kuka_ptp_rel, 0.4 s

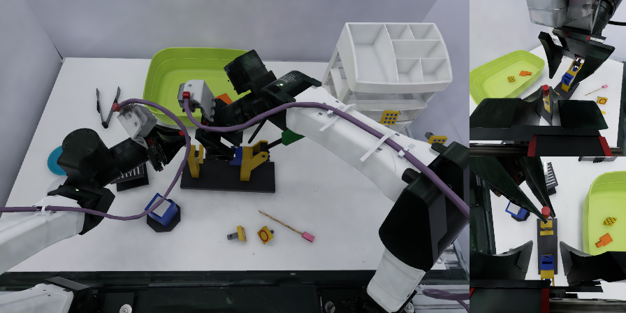R joints 38 110 96 -41 -33 -37, 328 42 173, 5 73 -68, 100 -8 -1, 63. L joints -17 78 27 49 36 0, 332 102 196, 60 -80 -2, -80 -60 0, 13. Camera -3 6 704, 49 -3 -87, -1 -100 3

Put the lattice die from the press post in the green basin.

R: PTP_REL {A1 0.00, A2 0.03, A3 0.07, A4 -0.05, A5 0.11, A6 0.12}
R: GRIP(63.8)
L: GRIP(0.0)
